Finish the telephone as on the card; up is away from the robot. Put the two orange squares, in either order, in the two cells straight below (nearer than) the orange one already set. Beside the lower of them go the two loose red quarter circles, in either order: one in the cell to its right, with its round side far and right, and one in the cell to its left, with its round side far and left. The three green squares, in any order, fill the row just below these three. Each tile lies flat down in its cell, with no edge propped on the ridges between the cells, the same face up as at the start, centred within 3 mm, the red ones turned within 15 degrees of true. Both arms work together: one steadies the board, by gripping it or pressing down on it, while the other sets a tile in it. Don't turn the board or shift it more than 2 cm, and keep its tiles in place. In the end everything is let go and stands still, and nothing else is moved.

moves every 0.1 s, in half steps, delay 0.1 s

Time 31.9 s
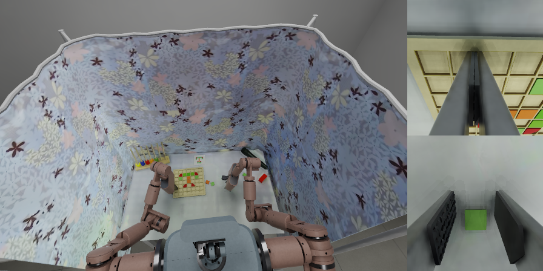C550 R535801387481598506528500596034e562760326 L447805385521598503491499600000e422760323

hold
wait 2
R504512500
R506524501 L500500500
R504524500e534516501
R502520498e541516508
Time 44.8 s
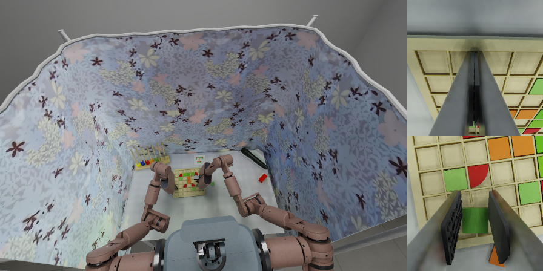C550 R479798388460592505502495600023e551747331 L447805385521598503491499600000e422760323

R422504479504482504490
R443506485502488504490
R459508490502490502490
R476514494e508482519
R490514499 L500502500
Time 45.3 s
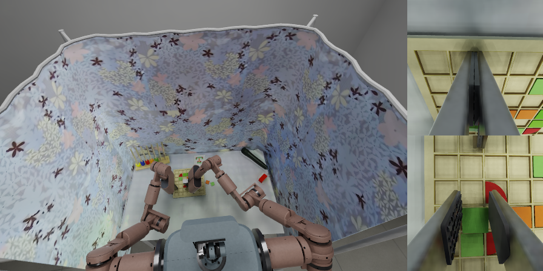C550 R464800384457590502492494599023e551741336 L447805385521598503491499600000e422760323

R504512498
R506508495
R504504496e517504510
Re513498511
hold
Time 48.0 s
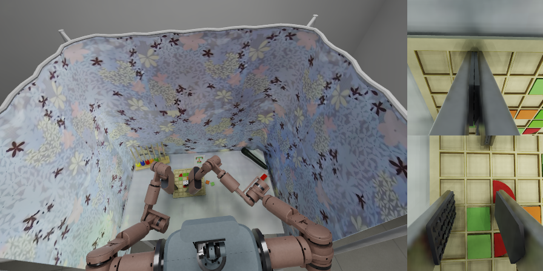C550 R466799382457590503492493599035e558740341 L447805385521598503491499600000e422760323

R500492502
L500500500
hold
R504498502e500502500
R515494511502494500500e500504498
R532492521502490498500e500508496
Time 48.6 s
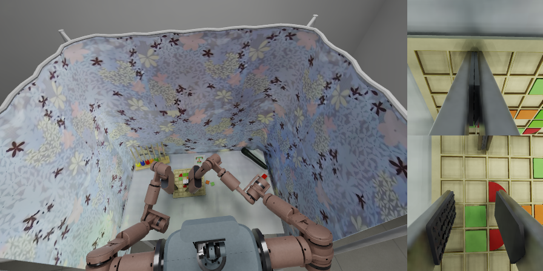C550 R467797384457590503489491599035e559739342 L447805385521598503491499600000e422760323

R554492529500488496500e501510494
R571494534500488496500e501514494 L500502498
R585500536498488496500e503518494
R600508531495488494500e505516494
R605514521492490495500e505516494
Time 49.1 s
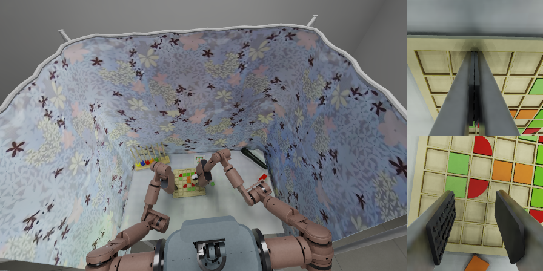C550 R487796392461592498475492597035e559742341 L447805385521598503491499600000e422760323

R601518511490492495500e506518495 L500504500
R592522502490494497500e506516497
R572518498490496497500e506512497
R545512496494498499500e504506498
R516504497e500504498
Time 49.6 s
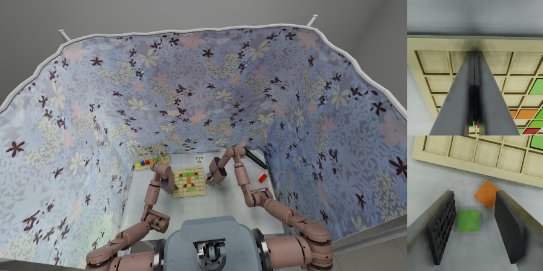C550 R507800393464593489469499595035e561745340 L447805385521598503491499600000e422760323

R504502498 L500502498
hold
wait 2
R502514498 L500502500
R505526494
R503526494
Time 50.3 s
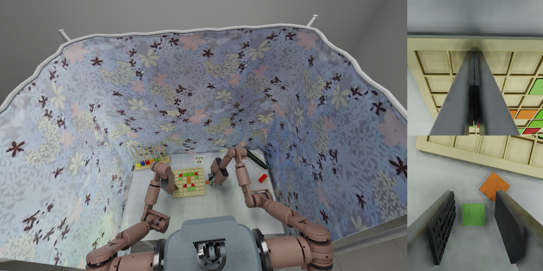C550 R508803392464592489469499595035e562747340 L447805385521598503491499600000e422760323

R502520498e525508508
R502512500e529504513
R506510503
R502504502 L500500498
hold
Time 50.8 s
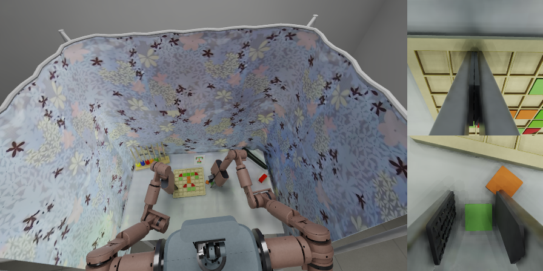C550 R508806392463592488469500595035e565749340 L447805385521598503491499600000e422760323

hold
L500502500
R500500500500500500477
R500500500500500500477
R500500500500500500490
R500500500500500500490
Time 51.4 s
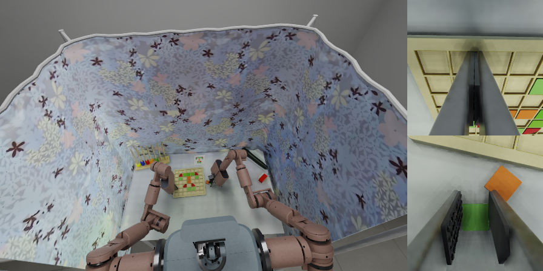C550 R508806392463592488469500595022e565749340 L447805385521598503491499600000e422760323

R500500500500500500490 L500504498
hold
R492484499
R484466499500502502490 L500502500
R458466494499506506490
R435472490499508510490e488492499
R409478484499510512490e483494492
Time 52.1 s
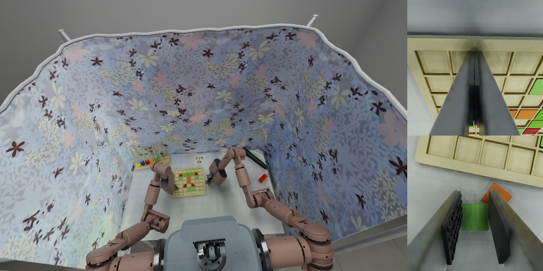C550 R500800391460591489473499596022e561747339 L447805385521598503491499600000e422760323

R397480485501512514490
R385482482503512516490
R379480481502514518490
R385490478501512516490e478500480 L500500500
R391494479501512516490e487498487
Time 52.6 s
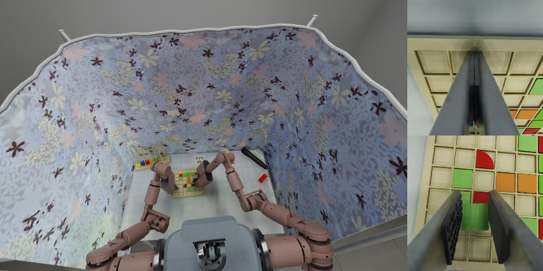C550 R472796387446584496486496599022e554746334 L447805385521598503491499600000e422760323

R417504485503508512490
R435508488503506508490 L500502498
R463518491500504504490
R484524495
R499518494e529510513
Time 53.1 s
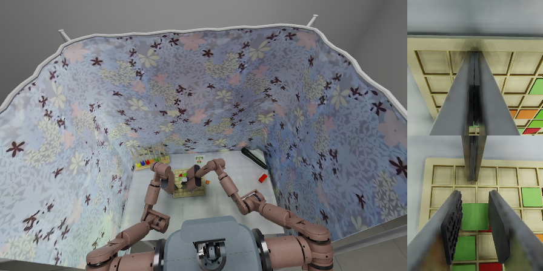C550 R458799385441581501492493599022e552746332 L447805385521598503491499600000e422760323

R505510492e537514517
R510506499
L500504500
hold
hold
